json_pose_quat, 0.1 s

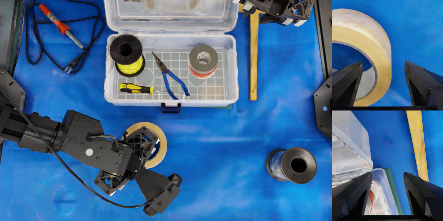R 203 -193 130, 19 12 -97, -26 -95 -17, 34. L -126 91 43, 0 1 -100, -76 65 1, 41. Camera -140 11 678, 21 0 -98, 1 -100 0
{"right": {"position": [0.203, -0.193, 0.130], "rotation": [0.074, -0.983, 0.141, -0.088], "gripper": 0.034}, "left": {"position": [-0.126, 0.091, 0.043], "rotation": [0.003, -0.419, 0.908, 0.006], "gripper": 0.041}}

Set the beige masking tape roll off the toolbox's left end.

{"right": {"position": [0.242, -0.222, 0.144], "rotation": [0.086, -0.994, 0.070, -0.023]}, "left": {"position": [-0.126, 0.091, 0.042], "rotation": [0.004, -0.419, 0.908, 0.007], "gripper": 0.042}}
